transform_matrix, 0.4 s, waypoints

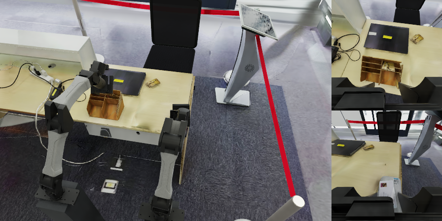R 542 -249 41, 87 18 -46, 20 -98 -1, 63. L 548 191 184, 60 10 -79, 17 -99 0, 72. Camera -300 -329 1087, 65 12 -75, 18 -98 0
right matrix: 0.453 0.200 0.869 0.542 0.084 -0.980 0.182 -0.249 0.888 -0.010 -0.461 0.041; gripper: 0.063
left matrix: 0.779 0.170 0.603 0.548 0.135 -0.985 0.103 0.191 0.612 0.001 -0.791 0.184; gripper: 0.072

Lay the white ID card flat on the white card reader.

right matrix: 0.455 0.174 0.873 0.542 0.071 -0.985 0.159 -0.254 0.888 -0.010 -0.461 0.037; gripper: 0.058
left matrix: 0.779 0.169 0.604 0.548 0.134 -0.986 0.103 0.191 0.612 0.001 -0.791 0.184; gripper: 0.074
